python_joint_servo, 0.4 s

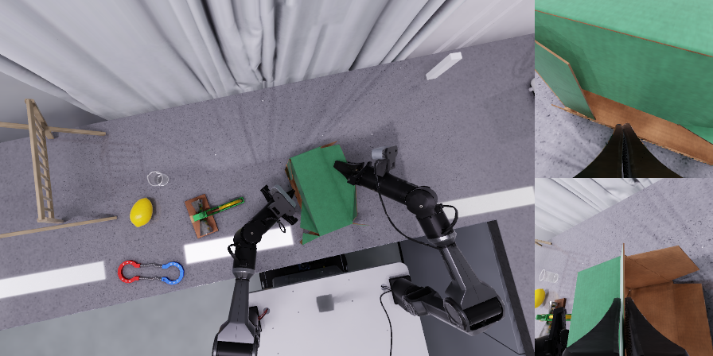R joints 10 103 -91 49 41 -8, 480 -90 168, 58 63 -52, 13 -70 -70, 3. L joints -15 106 -75 -64 39 89, 430 51 69, 42 -68 -60, -86 -51 -3, 0. Camera 430 129 867, 8 -1 -100, -20 -98 0
right.servo_j([0.183, 1.799, -1.590, 0.855, 0.722, -0.134])
right.gripper.move(0.003)
left.servo_j([-0.263, 1.844, -1.309, -1.119, 0.675, 1.556])
left.gripper.move(0.000)

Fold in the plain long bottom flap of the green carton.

right.servo_j([0.194, 1.810, -1.573, 0.855, 0.715, -0.154])
right.gripper.move(0.000)
left.servo_j([-0.331, 1.919, -1.328, -1.212, 0.627, 1.616])
